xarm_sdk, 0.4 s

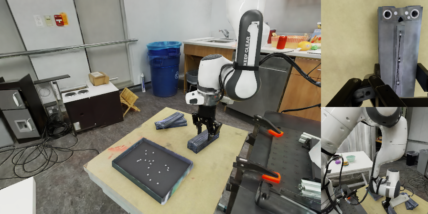R 390 -101 -72, 0 0 -100, -97 25 0, 53. Camera 180 489 398, 54 -70 -47, -81 -59 -4
arm.set_servo_cartesian([390.0, -100.7, -72.4, 179.8, 0.1, -104.5])
arm.set_gripper_position(514)

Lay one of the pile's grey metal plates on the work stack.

arm.set_servo_cartesian([390.4, -100.2, -73.0, 179.8, 0.1, -104.5])
arm.set_gripper_position(201)
